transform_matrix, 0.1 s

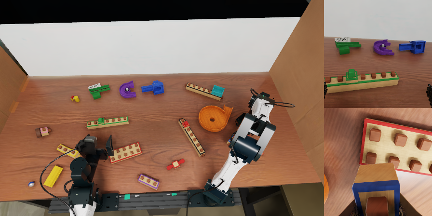R 289 -451 86, -2 1 -100, -77 -64 1, 31. L 240 231 171, 99 -13 -9, -12 -99 8, 103. Camera -150 -30 964, 56 -2 -83, -4 -100 0
right matrix: 0.640 -0.768 -0.015 0.289 -0.768 -0.640 0.008 -0.451 -0.016 0.006 -1.000 0.086; gripper: 0.031
left matrix: 0.104 -0.123 0.987 0.240 0.063 -0.989 -0.130 0.231 0.993 0.075 -0.095 0.171; gripper: 0.103

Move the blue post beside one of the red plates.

right matrix: 0.522 -0.853 -0.004 0.273 -0.853 -0.522 0.018 -0.475 -0.018 -0.006 -1.000 0.085; gripper: 0.000
left matrix: 0.103 -0.123 0.987 0.240 0.062 -0.990 -0.130 0.231 0.993 0.075 -0.094 0.171
